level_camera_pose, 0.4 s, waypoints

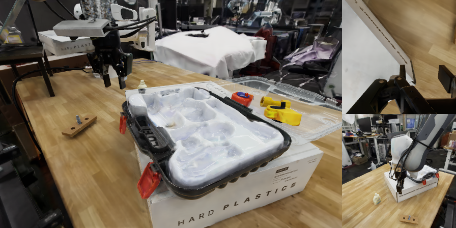R -172 184 505, 3 100 0, -94 2 34, 48. Camera 330, 0 50 87, 100 0 0
R457546376503600500406502534048

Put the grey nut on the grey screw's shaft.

R477536379499600500405500533048
